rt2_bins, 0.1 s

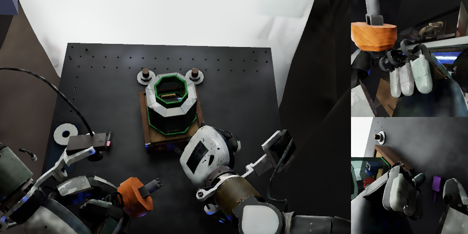R 400 -113 32, 0 0 -100, -81 -58 0, 37, tips 40 102 67, 42 39 73, 23 74 2, 36 73 -13, 47 71 -29. L 300 72 138, 31 -40 -86, -88 -47 -9, 24, tips 34 -95 76, 32 -43 79, 25 -73 17, 41 -70 5, 56 -67 -8. Camera 165 -14 701, 46 -1 -89, -2 -100 0

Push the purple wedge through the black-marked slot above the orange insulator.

0 128 128 126 128 129 126 164 128 128 128 128 128 128 128 128 128 128 128 128 128 128 128 128 128 128 128 128 128 255 128 128 128 128 128 128 128 128 128 128 128 128 128 128 128
